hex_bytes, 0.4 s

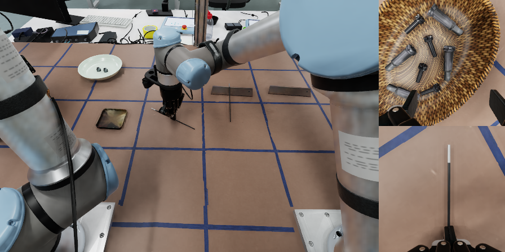R -58 579 544, 0 100 0, 53 0 85, 2. L -600 478 579, 0 100 0, 75 0 66, 88. Camera 591, 1 76 65, 100 -1 0

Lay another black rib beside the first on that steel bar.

7578CD44E800800800FEC800800800800800800000
